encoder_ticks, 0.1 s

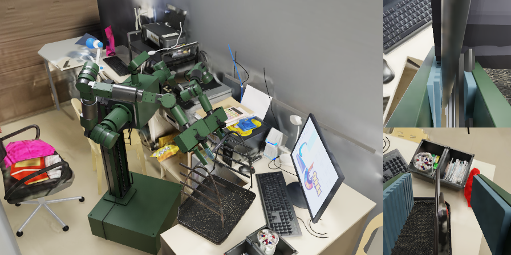R joints 70 73 -72 -85 129 47 45, 571 -458 464, 65 -19 -74, -27 -96 1, 43. L joints -31 116 7 -51 -95 76 -64, 563 -160 348, 54 -15 -83, -28 -96 -1, 10. Camera 872 -1473 1341, -28 78 -56, 94 34 0
2841,2881,1232,1086,3516,2584,2561,43,1692,3373,2129,1464,972,2908,1324,10

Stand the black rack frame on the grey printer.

2831,2877,1241,1119,3528,2605,2537,44,1692,3373,2129,1464,972,2908,1324,0
